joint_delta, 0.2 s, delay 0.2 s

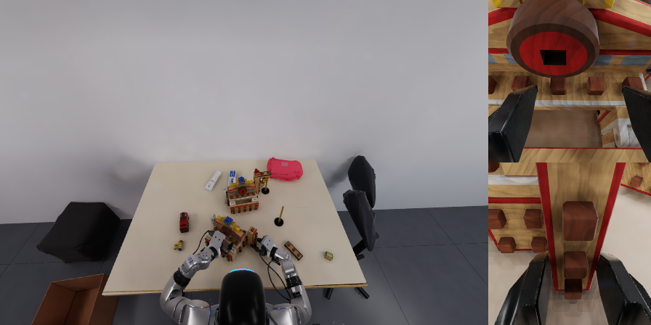R joints -24 -32 11 2 21 15 46, 321 -55 40, 50 82 -27, 85 -52 0, 31. L joints -33 45 -10 -34 -75 62 27, 308 79 100, 73 -45 -51, -52 -85 1, 66. Camera -61 -8 1004, 70 1 -72, 2 -100 1

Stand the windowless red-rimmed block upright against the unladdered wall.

R498502502504498497500469 L481485468537549479472501
